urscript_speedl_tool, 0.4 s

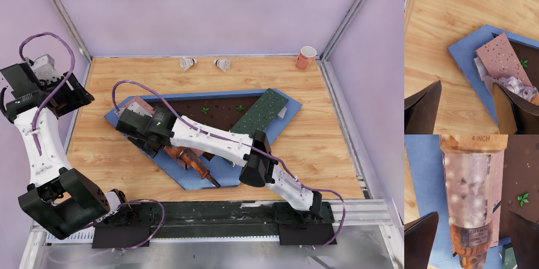R -130 698 356, -19 81 55, 65 -32 69, 84. L -387 600 439, -2 64 77, 92 -28 25, 62. Camera 838, 0 89 46, 100 0 0

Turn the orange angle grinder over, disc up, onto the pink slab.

speedl(in_tool([-0.014, -0.009, 0.057, -0.01, -0.01, 0.01]), a=5) # right
rq_move(7) # right
speedl(in_tool([0.000, 0.000, 0.000, 0.00, 0.00, 0.00]), a=5) # left
rq_move(75) # left
